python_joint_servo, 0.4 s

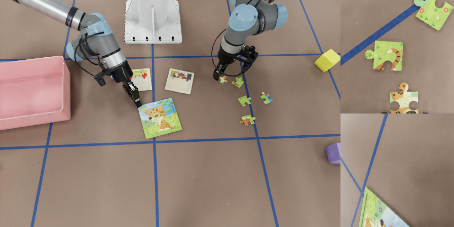R joints 16 -63 82 -34 68 133, 444 -68 18, 60 38 -71, -60 -37 -71, 0. L joints -24 -101 -107 -105 -106 -127, 314 278 24, 0 0 -100, 81 -59 0, 51. Camera 849 2 815, -41 6 -91, 6 100 4
right.servo_j([0.280, -1.100, 1.434, -0.601, 1.190, 2.329])
right.gripper.move(0.000)
left.servo_j([-0.425, -1.767, -1.876, -1.834, -1.855, -2.213])
left.gripper.move(0.051)

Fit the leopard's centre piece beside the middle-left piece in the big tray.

left.servo_j([-0.427, -1.768, -1.862, -1.846, -1.854, -2.213])
